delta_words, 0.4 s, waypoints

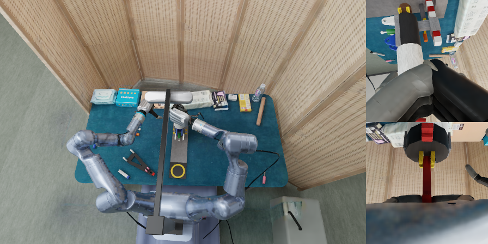R -18 906 553, 4 56 83, -100 1 5, 11, tips -8 105 111, -23 113 142, -29 85 92, -45 83 82, -60 78 70. L -126 1009 603, 77 63 8, 3 -16 99, 90, tips 0 72 136, 12 151 145, 19 65 66, 34 65 59, 50 71 53. Camera 1322, 0 89 46, 100 0 0

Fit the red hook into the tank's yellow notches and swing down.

R left 2 down 15 near 32 tipaway 28 close 11t500500500 L right 0 open 5i500499500m500500500l500500500
